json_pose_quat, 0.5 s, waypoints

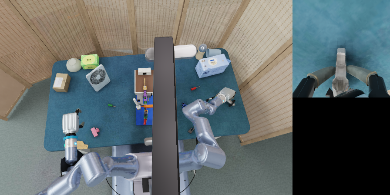R 407 -553 18, -15 -14 -98, 74 -67 -1, 15, tips 3 78 130, 5 119 136, -7 87 84, -25 86 81, -44 91 80. L 283 376 220, 47 -22 -86, 88 14 44, 53, tips -1 57 138, 0 131 146, 11 83 87, 29 84 82, 48 90 80. Camera -38 22 1253, 37 -2 -93, -8 -100 -1
{"right": {"position": [0.407, -0.553, 0.018], "rotation": [0.035, 0.909, 0.405, -0.097], "gripper": 0.015, "thumb": [0.003, 0.078, 0.130], "index": [0.005, 0.119, 0.136], "middle": [-0.007, 0.087, 0.084], "ring": [-0.025, 0.086, 0.081], "little": [-0.044, 0.091, 0.080]}, "left": {"position": [0.283, 0.376, 0.220], "rotation": [0.257, 0.652, 0.709, 0.078], "gripper": 0.053, "thumb": [-0.001, 0.057, 0.138], "index": [0.000, 0.131, 0.146], "middle": [0.011, 0.083, 0.087], "ring": [0.029, 0.084, 0.082], "little": [0.048, 0.090, 0.080]}}

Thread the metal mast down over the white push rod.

{"right": {"position": [0.416, -0.554, 0.093], "rotation": [0.037, 0.910, 0.403, -0.094], "gripper": 0.000}, "left": {"position": [0.306, 0.326, 0.233], "rotation": [0.261, 0.652, 0.708, 0.075], "gripper": 0.059, "thumb": [-0.001, 0.058, 0.138]}}
